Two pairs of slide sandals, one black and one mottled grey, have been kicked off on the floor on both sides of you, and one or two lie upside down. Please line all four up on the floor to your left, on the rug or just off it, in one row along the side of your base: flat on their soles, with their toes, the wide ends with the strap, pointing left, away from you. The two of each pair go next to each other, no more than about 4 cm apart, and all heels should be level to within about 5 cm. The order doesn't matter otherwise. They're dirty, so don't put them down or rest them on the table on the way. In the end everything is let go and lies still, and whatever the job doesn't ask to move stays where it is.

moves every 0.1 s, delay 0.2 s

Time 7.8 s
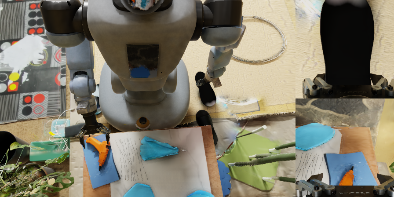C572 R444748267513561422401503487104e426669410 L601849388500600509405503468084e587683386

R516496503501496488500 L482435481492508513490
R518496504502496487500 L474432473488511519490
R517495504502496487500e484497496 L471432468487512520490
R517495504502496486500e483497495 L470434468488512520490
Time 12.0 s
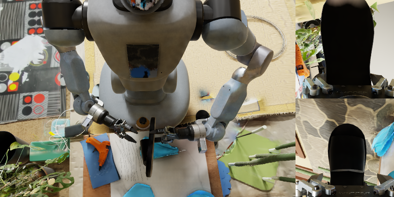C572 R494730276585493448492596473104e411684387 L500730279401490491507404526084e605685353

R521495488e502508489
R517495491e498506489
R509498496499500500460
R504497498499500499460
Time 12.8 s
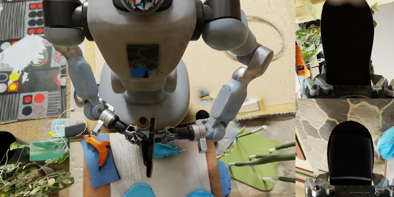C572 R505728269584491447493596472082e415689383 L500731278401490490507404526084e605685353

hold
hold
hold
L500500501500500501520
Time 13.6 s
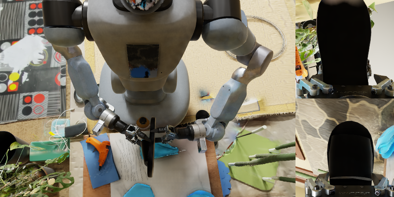C572 R505728271585491448493596473082e413688383 L500729280401487492510404526102e607684353

R496500493482498520490 L536506498505492496500
R506489483476497523490 L524500495508486494500
R509485478473496525490 L513496491510481493500
R510485476473496526490 L506489490511480494500
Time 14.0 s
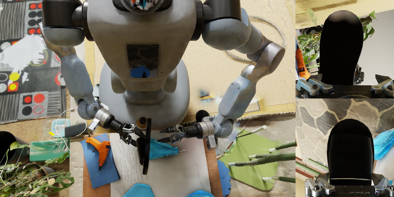C572 R501731270587503451471584454082e407686381 L512729277403492478503402522103e613676356

R511485475474496526490 L506489489512480494500e514469529
R511485475474495525490 L506488485513481494500e512470524
R511485474474495525490 L505489485513482494500
R510488473475496526490 L506489481513481494500
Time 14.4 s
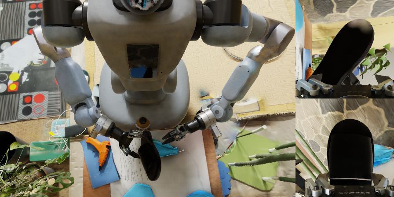C572 R504730260585522452448545427082e402687374 L514725270413506451491400504103e617667369

R511488474475495526490 L507491480513481494500
R511489473475495527490 L507492476513481494500
R510490471476496527490 L508495474513481494500
R511490472476496526490 L507495472513481494500
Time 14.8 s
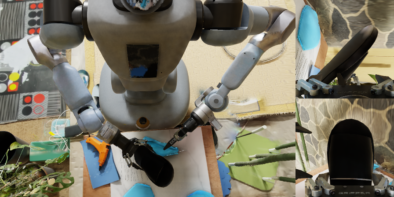C572 R506730250577536447444500417082e399689365 L516721262429521433485402485103e617662376

R510491471476496526490 L507496471513481495500
R509493471476496527490 L504494469511481495500
R509493470476496527490 L502496469511481494500
R510494473479497524490 L499495472509483495500e459548481
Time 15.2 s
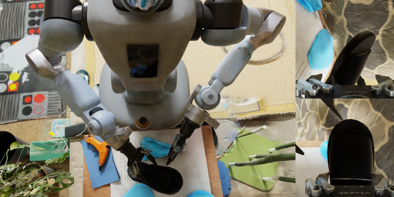C572 R508729237560547435462446425082e399692350 L520720249456543421485410460103e607673377

R508496475482498521490e515509475 L498493474506485495500e458544476
R506496481486498516490e516509487 L499498482505488496500
R504498487490499512490 L498499487504491498500
R502498493495500506490 L500502494503495498500
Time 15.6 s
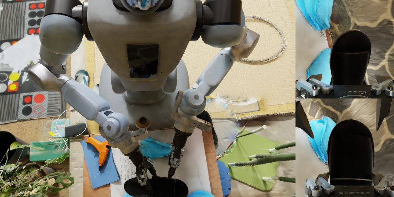C572 R510728227548546425486420442082e402695340 L520718239477553418489415448103e594688371

R502498497 L500504498
R501497498 L502507501
R501497499 L502507501
R501496499 L503507501
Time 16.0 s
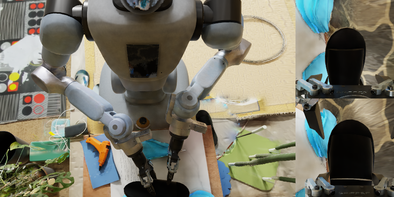C572 R510728226545545423490417445082e404696338 L519717237481554418490416447103e589692367

R501497499 L503506501
R501497499 L502504501
R500497499 L502503500
R500498499 L501502500
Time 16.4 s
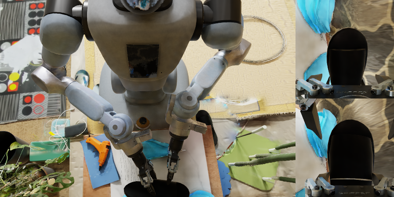C572 R511728226545545423490417445082e404696338 L520718237482555419490417446103e589692367

hold
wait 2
L499506489501501501500
L498512479
L499515473
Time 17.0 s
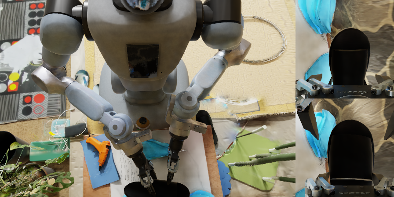C572 R511727225546545423490417445081e404696338 L519719236481556420490417445103e589693366

L496516474
L495514480
L495511485
L495507493501501501460
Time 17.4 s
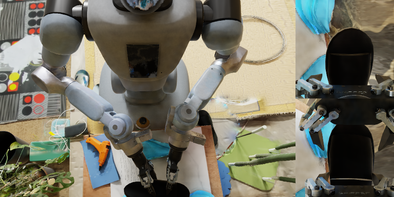C572 R511727225545545423490417445081e404696338 L519724227481556419490417445103e586696360

L497503497501501501460e494503500
L498500500500501501460e494502503
R501500502 L500500500500500500460
R501501502 L500501501500500500460
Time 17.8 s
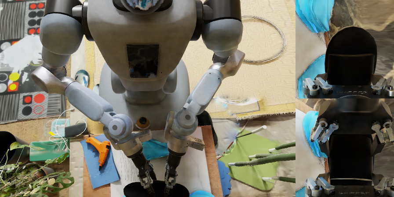C572 R510727225545545423490417446081e404696338 L518726224480556420490417445083e584698358

L499500500500500500460
hold
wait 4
R501500502500500500523
R500500502500500500523
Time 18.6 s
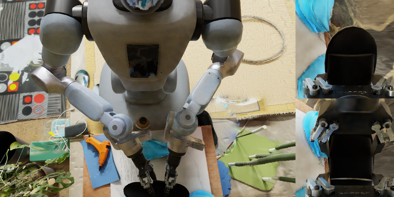C572 R510727225545545423490417446081e404696338 L518727224480556420490417444083e583698358

R495494511500500500520
R486491517501501500507e497498529
R477491531501496506500e483489533 L505502511503501499490
R471494541502492511500 L510506522506501497490
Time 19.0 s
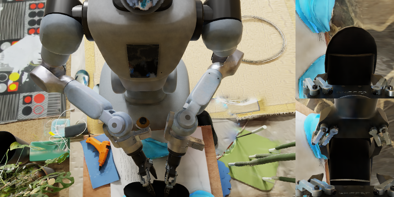C572 R510725228546544423490417446102e401694340 L518727225480557420490418444083e584698359

R467505537502485520500 L520511537510502494490
R471516533503479526500 L525513546512503492490
R466522530503477528500e466470483 L531515555515504491490
R464523532503477527500e471470488 L532515560516504491490e525476524
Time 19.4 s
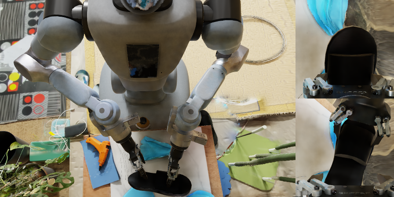C572 R499727244547557433517420443103e389685345 L523731236482567428483425435083e589694362

R457525535504477527500 L536511561517503492490e524475524
R454525538504476527500 L538508561519502493490
R451524540504476525500 L542505558519501494490
R451524544505477524500 L543505556518501495490
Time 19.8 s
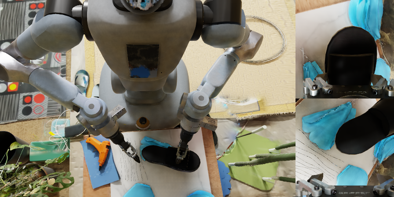C572 R482738261539581456569443456103e375670339 L538739264488586451471450418083e601682371

R451524545505478523500 L546508555518500495490
R454524548506478521500 L549511554518498496490
R455527549505479521500 L551515552516497496490e528450515
R457529549505479520500 L554519551515496495490e526448513
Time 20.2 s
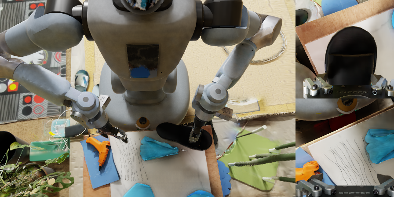C572 R463748281522594474594473481103e367659338 L555742287493597475469474409083e612668378

R460532554506478518500 L555524551515495495490
R458534552505477518500 L554527549514494497490
R458536554506475517500 L554532548512493498490
R459536555506473517500e501501511 L554535547510492497490e498475518
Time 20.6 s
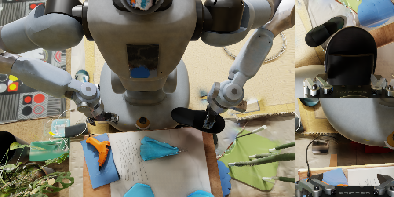C572 R448760301503599483599499513103e365654340 L574751306498600495473494404083e618652385

R461534557506471517500e502505511 L551538547509491498490e496482516
R465533562507469516500 L549540546508492499490
R467529562506466515500 L547543546506492499490
R468527563506464514500 L545546546504492498490
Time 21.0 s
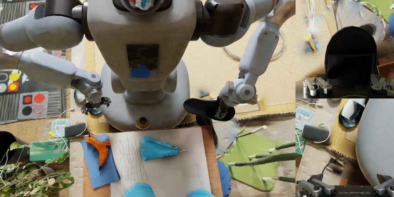C572 R434773323486598488582518554103e366655343 L593766322499600505483505402083e616645392

R467521565507463510500 L540549548503492499490
R463517565507462507500e496492490 L534552550503492499490
R453509563509465501500e488473483 L526555550502493499490
R450503558511468496500 L518557547500493500490
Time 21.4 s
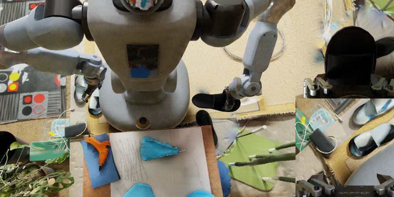C572 R422781348480597485539522589103e365654343 L608785339499600507493507401083e611647397

R447497546510477494500 L509559547500494501490e476530507
R453495540510483492500 L505560546500495501490e475534504
R461495526507489493500 L498562542499496501490
R469496517505492495500 L497563540498496501490
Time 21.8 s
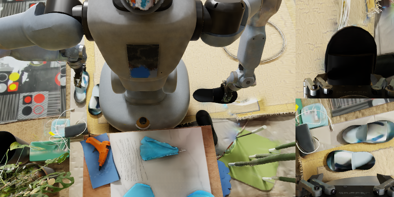C572 R408781367493600494508507599103e361642337 L612805354498600505499505400083e605655399

R483499504502495497500 L495560531499497502490
R491501496 L498556524
R498502495e504507484 L502544509
R499501497e506510481 L502533504
